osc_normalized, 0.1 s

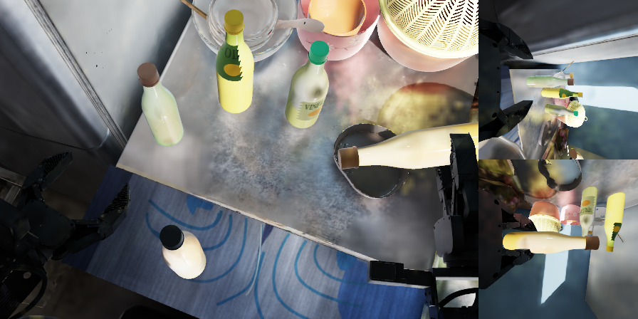R 492 -208 243, 94 34 3, -6 9 99, 42. L 310 261 146, 95 -13 -28, -14 -99 -1, 104. Camera 156 -22 850, 32 12 -94, 36 -93 0

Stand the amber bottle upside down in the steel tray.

[0.005, 0.000, 0.007, -0.104, -0.050, -0.013, 1.00, 0.011, -0.014, -0.032, -0.009, -0.015, 0.003, -0.91]
